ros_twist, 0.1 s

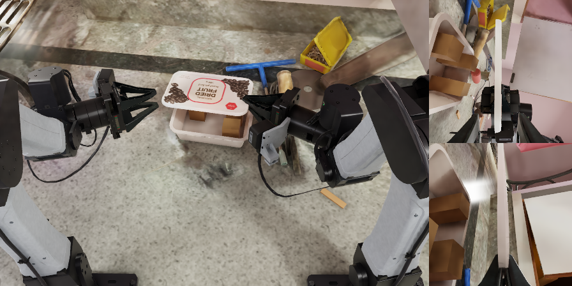R 340 -56 130, 52 85 -9, 21 -3 98, 5. L 344 141 135, 39 -91 -12, 23 -4 97, 30. Camera -120 -10 730, 52 3 -85, 1 -100 -3

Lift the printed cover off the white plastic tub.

right_twist: {linear: {x: -0.001, y: 0.007, z: 0.000}, angular: {x: 0.00, y: 0.02, z: 0.01}}
right_gripper: {position: 0.000}
left_twist: {linear: {x: 0.000, y: 0.000, z: 0.000}, angular: {x: 0.00, y: 0.00, z: 0.00}}
left_gripper: {position: 0.030}
